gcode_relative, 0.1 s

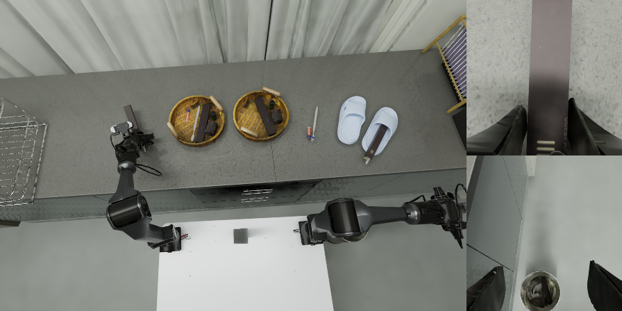R 22 -678 173, 7 -67 -74, -99 -10 0, 60. L 418 413 44, 66 20 -72, 28 -96 -1, 27. Camera -43 -8 1017, 33 2 -94, -5 -100 -3

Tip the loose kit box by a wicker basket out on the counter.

T2 G91 G1 X12.2 Y1.3 Z3.8 A0.0 B0.0 C0.0 S25.2
